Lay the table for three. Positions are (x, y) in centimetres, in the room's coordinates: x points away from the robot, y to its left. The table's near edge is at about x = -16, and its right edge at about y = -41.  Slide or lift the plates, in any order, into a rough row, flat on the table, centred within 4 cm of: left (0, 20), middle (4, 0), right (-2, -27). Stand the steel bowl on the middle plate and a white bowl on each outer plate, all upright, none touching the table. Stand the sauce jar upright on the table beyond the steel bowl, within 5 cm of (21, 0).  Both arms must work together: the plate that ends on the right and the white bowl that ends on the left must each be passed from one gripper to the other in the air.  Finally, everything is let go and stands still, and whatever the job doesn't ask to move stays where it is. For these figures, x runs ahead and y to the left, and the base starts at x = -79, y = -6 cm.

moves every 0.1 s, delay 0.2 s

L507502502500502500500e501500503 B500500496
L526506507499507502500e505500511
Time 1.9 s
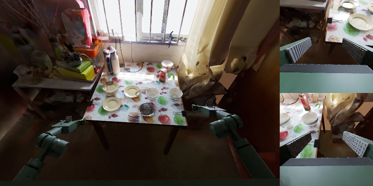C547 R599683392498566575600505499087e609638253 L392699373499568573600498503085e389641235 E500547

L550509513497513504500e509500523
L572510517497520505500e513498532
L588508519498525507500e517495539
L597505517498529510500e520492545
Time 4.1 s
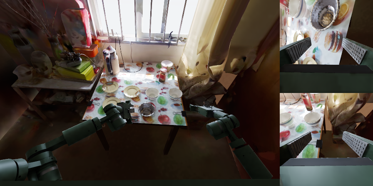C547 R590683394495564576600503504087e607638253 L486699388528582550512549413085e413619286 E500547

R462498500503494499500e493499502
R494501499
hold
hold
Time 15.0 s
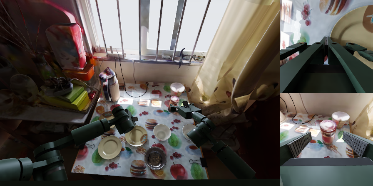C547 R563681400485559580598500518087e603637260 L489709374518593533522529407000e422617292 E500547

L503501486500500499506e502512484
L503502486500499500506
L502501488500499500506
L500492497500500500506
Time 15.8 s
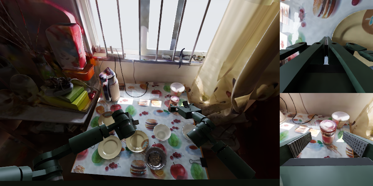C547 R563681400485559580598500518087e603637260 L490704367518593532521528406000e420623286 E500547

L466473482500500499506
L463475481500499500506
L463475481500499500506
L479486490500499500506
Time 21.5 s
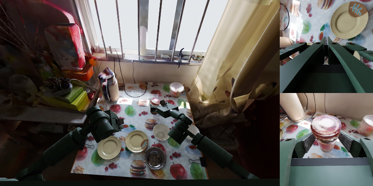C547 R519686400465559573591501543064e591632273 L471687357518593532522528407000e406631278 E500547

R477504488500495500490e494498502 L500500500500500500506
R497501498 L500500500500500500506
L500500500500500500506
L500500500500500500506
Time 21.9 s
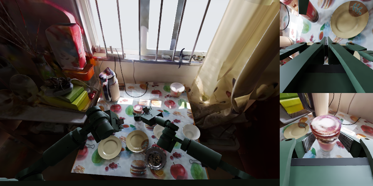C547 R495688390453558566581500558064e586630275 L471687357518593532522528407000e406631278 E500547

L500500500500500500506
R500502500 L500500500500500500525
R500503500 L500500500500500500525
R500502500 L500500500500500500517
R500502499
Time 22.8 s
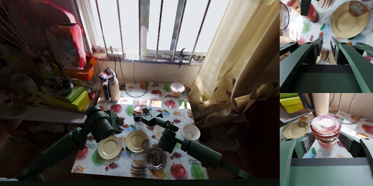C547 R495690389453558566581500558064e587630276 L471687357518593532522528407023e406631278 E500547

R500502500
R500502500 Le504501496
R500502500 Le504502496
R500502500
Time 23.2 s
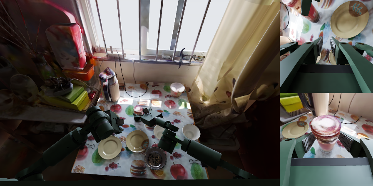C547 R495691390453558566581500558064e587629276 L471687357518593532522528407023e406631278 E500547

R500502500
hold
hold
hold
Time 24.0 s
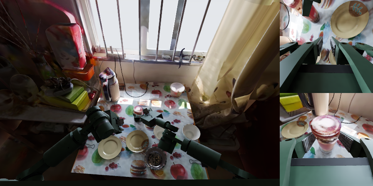C547 R495692390453558566581500558064e586629276 L471687357518593532522528407023e407632277 E500547

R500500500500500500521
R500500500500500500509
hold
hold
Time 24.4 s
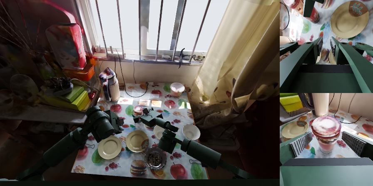C547 R495692390453558566581500558084e587630276 L471687357518593532522528407023e407632277 E500547

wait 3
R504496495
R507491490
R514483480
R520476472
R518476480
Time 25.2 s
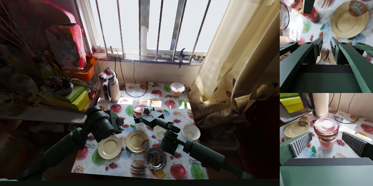C547 R498688386453558566581500558085e590631274 L471687357518593532522528407023e407632277 E500547

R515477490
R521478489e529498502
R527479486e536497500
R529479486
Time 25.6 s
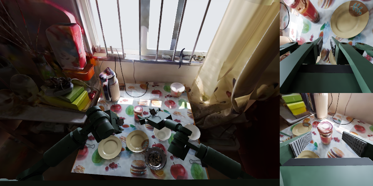C547 R506677378453558566581500558085e602634269 L471687357518593532522528407023e407632277 E500547

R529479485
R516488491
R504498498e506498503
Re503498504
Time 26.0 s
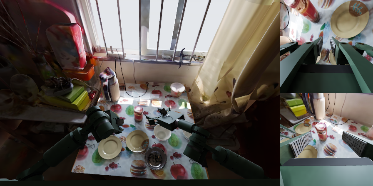C547 R517669373453558566582500558085e615633267 L471687357518593532522528407023e407632277 E500547

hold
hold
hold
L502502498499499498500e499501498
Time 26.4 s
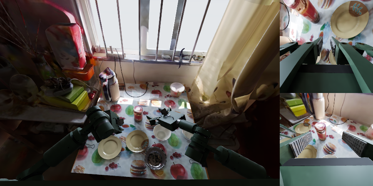C547 R518668372453558566581500558085e616633267 L471687357518593532522528407023e407632276 E500547

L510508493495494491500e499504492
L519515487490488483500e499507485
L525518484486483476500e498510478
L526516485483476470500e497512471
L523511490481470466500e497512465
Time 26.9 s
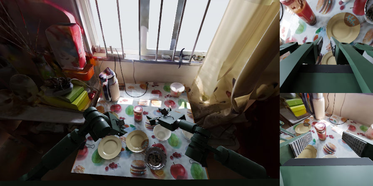C547 R518668372453558566581500558085e616633267 L478691353533591526538512408023e407634272 E500547

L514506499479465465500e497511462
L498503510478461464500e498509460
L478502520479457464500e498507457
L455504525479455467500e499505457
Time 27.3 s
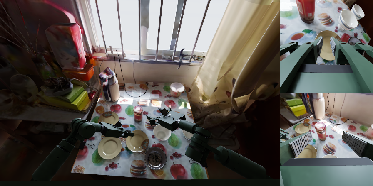C547 R518668372453558566581500558085e616633267 L486694352566570527570458442023e406639256 E500547

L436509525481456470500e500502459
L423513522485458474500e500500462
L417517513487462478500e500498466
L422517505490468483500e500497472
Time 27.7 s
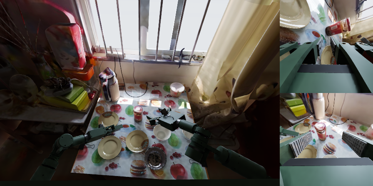C547 R518668372453558566581500558085e616633267 L463696363566547559553416507023e405641239 E500547

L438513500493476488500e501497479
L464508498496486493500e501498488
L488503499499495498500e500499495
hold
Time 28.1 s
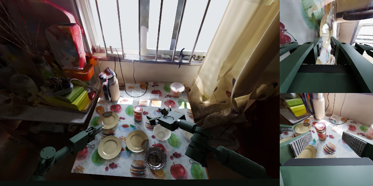C547 R518668372453558566581500558085e616633267 L433702366546542578522409536023e406640228 E500547

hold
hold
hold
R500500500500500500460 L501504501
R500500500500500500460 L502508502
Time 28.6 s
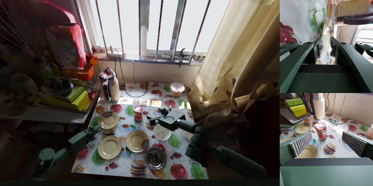C547 R518668372453558566581500558085e616633267 L432702366545542579520409537023e406640227 E500547

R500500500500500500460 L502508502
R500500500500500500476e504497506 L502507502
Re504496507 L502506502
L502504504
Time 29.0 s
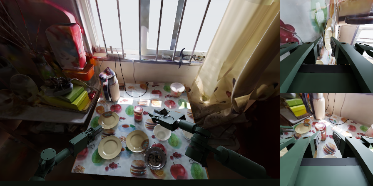C547 R518668372453558566581500558032e616633267 L432706366545542579520409537023e405640228 E500547

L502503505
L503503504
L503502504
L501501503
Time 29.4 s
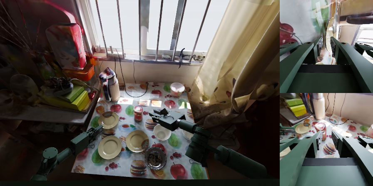C547 R518668372453558566581500558029e617632268 L433708368545542579521409537023e404640230 E500547

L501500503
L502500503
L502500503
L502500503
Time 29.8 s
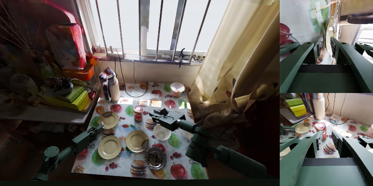C547 R518668372453558566581500558029e618632269 L434708369545542579521409537023e404640232 E500547

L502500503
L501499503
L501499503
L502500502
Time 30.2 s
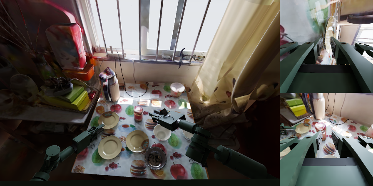C547 R518668372453558566581500558029e618632269 L435708370545542579521409537023e405640233 E500547

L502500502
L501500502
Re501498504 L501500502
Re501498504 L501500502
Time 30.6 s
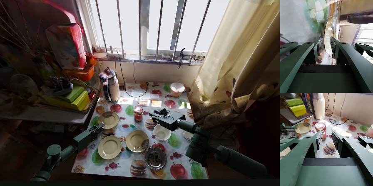C547 R518668372453558566581500558029e618632269 L435708371545542579521409537023e405640234 E500547

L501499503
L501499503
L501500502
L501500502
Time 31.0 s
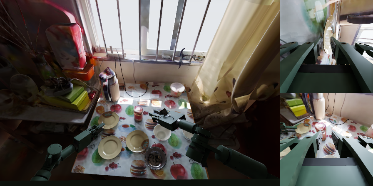C547 R518668372453558566581500558029e618631269 L436708372545542579521409537023e405640235 E500547

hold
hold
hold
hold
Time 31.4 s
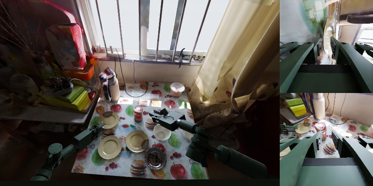C547 R518669372453558566581500558029e618631269 L436708373545542579521409537023e405640235 E500547

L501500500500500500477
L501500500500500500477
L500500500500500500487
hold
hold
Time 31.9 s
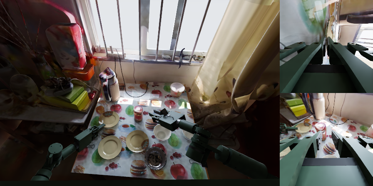C547 R518668372453558566581500558029e618631269 L436708373545542579521409537004e405640235 E500547

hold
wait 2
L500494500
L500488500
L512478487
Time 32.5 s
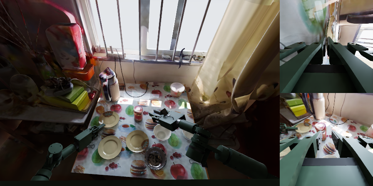C547 R518668372453558566581500558029e618631269 L436707373545542579521409537003e407640234 E500547

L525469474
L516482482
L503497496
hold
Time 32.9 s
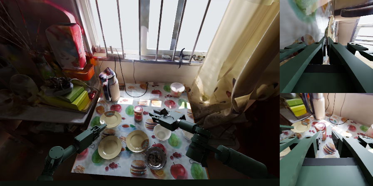C547 R518668372453558566581500558029e618631269 L442698367545542579521409537003e415638228 E500547

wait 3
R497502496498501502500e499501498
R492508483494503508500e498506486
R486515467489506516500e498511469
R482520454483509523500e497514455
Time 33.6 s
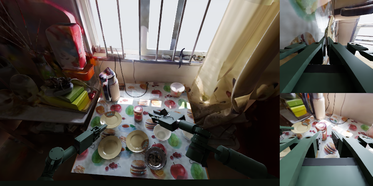C547 R517669370452558565582505557029e618632267 L442698366545542579521409537003e417638226 E500547

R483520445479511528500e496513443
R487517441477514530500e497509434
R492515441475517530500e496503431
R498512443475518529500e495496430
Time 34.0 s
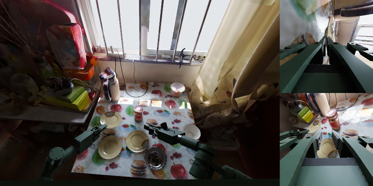C547 R509676350439554558579549536029e617637247 L442698366545542579521409537003e417638226 E500547

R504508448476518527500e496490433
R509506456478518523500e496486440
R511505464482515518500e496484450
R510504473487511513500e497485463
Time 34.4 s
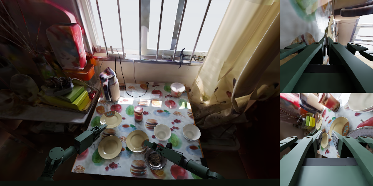C547 R509680327433547557552585491029e615635218 L442698366545542579521409537003e417638226 E500547

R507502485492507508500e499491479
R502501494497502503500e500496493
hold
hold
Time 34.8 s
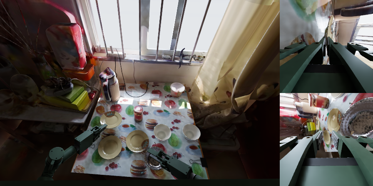C547 R513681317433546559534589470029e614630204 L442698366545542579521409537003e417638226 E500547

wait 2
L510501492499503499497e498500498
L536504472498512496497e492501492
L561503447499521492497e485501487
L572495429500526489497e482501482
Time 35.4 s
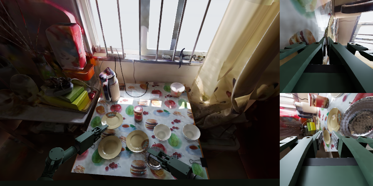C547 R513681317433546559534589470029e614630204 L447698363550542576521409536003e415638225 E500547

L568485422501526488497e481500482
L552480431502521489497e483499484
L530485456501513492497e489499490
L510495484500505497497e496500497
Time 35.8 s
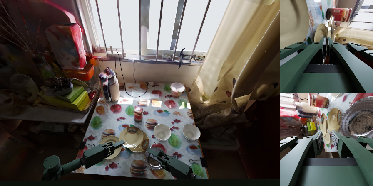C547 R513681317433546559534589470029e614630204 L477693333580530551518406528003e409638219 E500547

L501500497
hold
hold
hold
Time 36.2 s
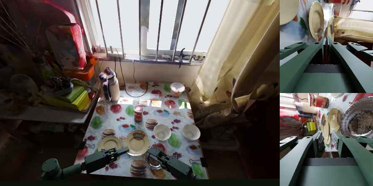C547 R513681317433546559534589470029e614630204 L482691325586526545515405526003e407638217 E500547

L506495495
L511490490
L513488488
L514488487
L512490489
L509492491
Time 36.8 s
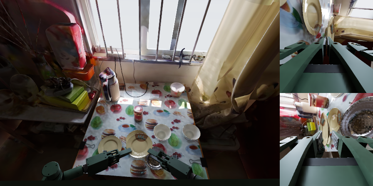C547 R513681317433546559534589470029e614630204 L487687321586526545516405526003e409636212 E500547

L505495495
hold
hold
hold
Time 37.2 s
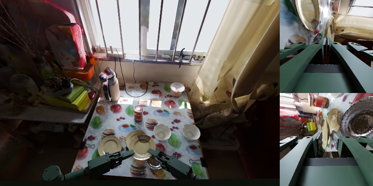C547 R513681317433546559534589470029e614630204 L490684318586526545515405526003e412634209 E500547

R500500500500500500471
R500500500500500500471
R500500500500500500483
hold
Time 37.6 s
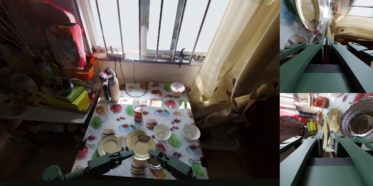C547 R513681317433546559534589470010e614630204 L490684318586526545515405526003e412634209 E500547

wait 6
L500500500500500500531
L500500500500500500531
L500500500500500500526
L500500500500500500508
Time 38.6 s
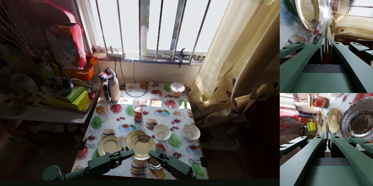C547 R513681317433546559534589470003e614630204 L490684318586526545515405526017e412634209 E500547

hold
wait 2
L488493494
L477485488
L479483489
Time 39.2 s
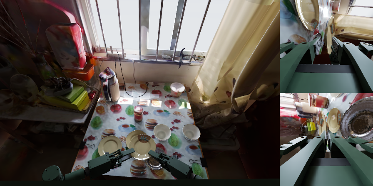C547 R513681317433546559534589470003e614630204 L489683318586526545515405526032e412634208 E500547

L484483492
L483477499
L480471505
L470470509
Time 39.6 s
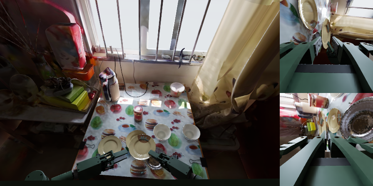C547 R513681317433546559534589470003e614630204 L481675314586526545515405526032e407632203 E500547

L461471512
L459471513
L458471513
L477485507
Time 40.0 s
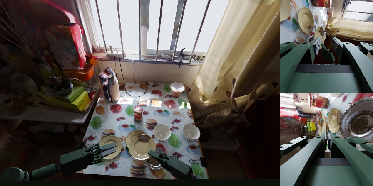C547 R513681317433546559534589470003e614630204 L466662318586526545515405526032e400633204 E500547

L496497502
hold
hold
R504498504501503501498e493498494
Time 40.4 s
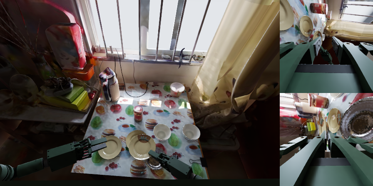C547 R513681317433546559534589470003e613630203 L458656320586526545515405526032e393634207 E500547

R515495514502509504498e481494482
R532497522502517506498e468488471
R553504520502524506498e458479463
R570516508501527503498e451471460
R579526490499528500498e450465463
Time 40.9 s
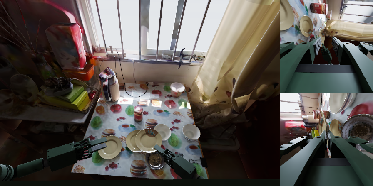C547 R524679325443539573522592468003e604625195 L458656320586526545515405526032e393634207 E500547

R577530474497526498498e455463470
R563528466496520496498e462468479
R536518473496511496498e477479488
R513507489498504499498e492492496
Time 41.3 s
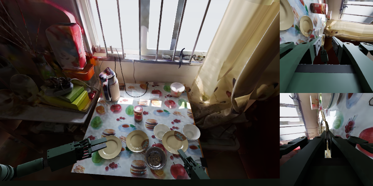C547 R557689320476540589509592461003e585612180 L458656320586526545515405526032e393634207 E500547

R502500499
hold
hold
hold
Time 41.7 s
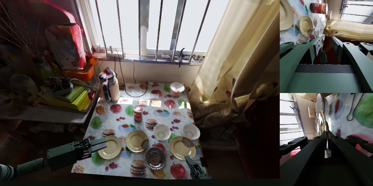C547 R564692315483542589508591458003e580608178 L458656320586526545515405526032e393634207 E500547

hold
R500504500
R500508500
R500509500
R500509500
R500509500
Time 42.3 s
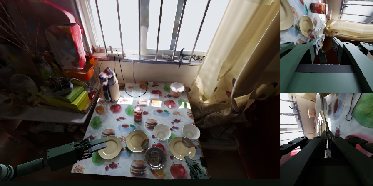C547 R563694315483542589508591458003e580609179 L458656320586526545515405526032e393634207 E500547

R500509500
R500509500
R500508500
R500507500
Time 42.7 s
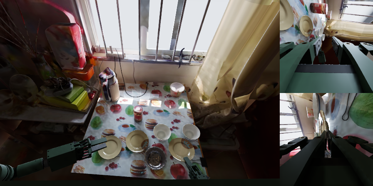C547 R563698315483542589508591458003e581611180 L458656320586526545515405526032e393634207 E500547

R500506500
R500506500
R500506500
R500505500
